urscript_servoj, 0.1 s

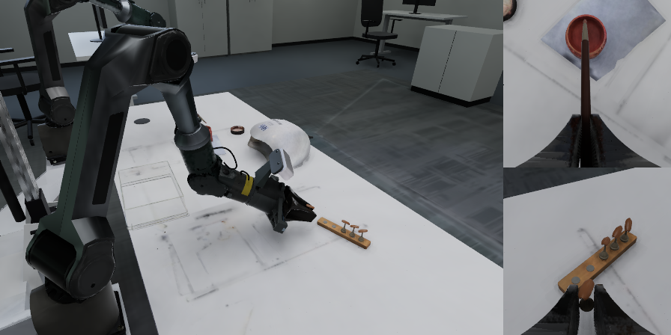R joints 31 119 -42 65 -56 -17, 411 -253 47, 80 -40 -45, -46 -89 -1, 10. L joints 17 97 -66 -24 60 82, 338 324 141, 18 -25 -95, -82 -57 0, 6. Camera 58 -661 458, 42 76 -50, 88 -48 0
servoj([0.5398, 2.0841, -0.7261, 1.1396, -0.9772, -0.2970]) # right
rq_move(230) # right
servoj([0.3051, 1.6938, -1.1459, -0.4163, 1.0444, 1.4395]) # left
rq_move(239) # left

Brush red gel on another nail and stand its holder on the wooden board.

servoj([0.5377, 2.0898, -0.7249, 1.1468, -0.9796, -0.2978]) # right
rq_move(255) # right
rq_move(255) # left
